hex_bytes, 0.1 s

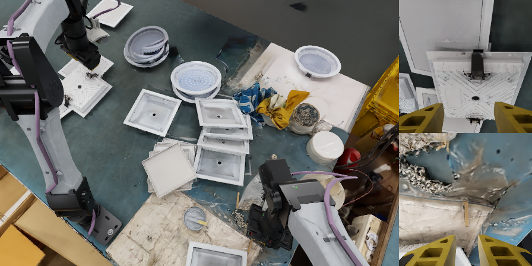R 144 631 35, -12 97 -19, 92 4 -39, 19. L -370 569 542, -26 96 10, 82 28 -50, 43. Camera 689, 0 89 45, 100 0 0

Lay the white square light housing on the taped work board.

81280583E7EE7D780BCD68058048347EF7F47FB8BD
